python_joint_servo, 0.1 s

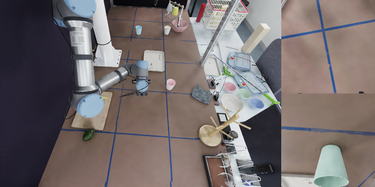R joints 48 -85 111 -204 221 -2, 367 -376 119, -4 73 -68, -100 -6 -1, 88. L joints -87 -90 -94 -85 -136 8, 487 799 207, -7 1 -100, -18 -98 1, 88. Camera 380 -1115 1004, -1 56 -83, 100 5 2
right.servo_j([0.830, -1.491, 1.941, -3.552, 3.860, -0.032])
right.gripper.move(0.088)
left.servo_j([-1.518, -1.577, -1.640, -1.479, -2.367, 0.143])
left.gripper.move(0.088)

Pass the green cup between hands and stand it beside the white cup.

right.servo_j([0.789, -1.485, 1.960, -3.664, 3.949, -0.030])
